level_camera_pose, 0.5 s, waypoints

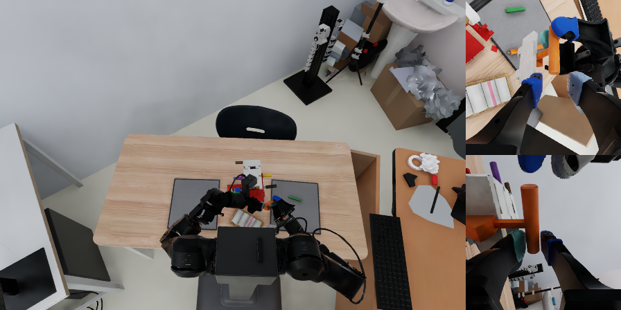R 141 1034 349, -54 -9 84, 23 -97 4, 12. L 83 1007 327, 78 62 6, 54 -63 -56, 26. Camera 1246, -2 88 47, 100 2 0
R535758337446491584523403504012 L521752332578562506554437444026

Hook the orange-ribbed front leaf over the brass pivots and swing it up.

R535759337446491584523403505000 L524754332578563505554438443025
